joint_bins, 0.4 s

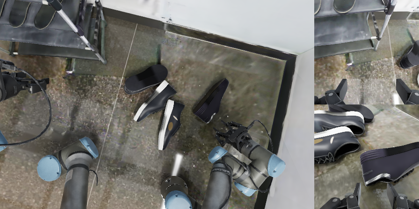R joints -111 -91 -134 -36 130 -75, 406 -419 140, 37 56 -74, 83 -55 0, 50. L joints -46 -54 -110 -86 72 39, 374 359 422, 47 -2 -88, 1 -100 3, 88. Camera 336 -112 1079, 9 3 -100, 27 -96 0

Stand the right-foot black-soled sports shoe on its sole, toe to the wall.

128 128 123 134 130 121 146 128 128 128 128 128 128 255
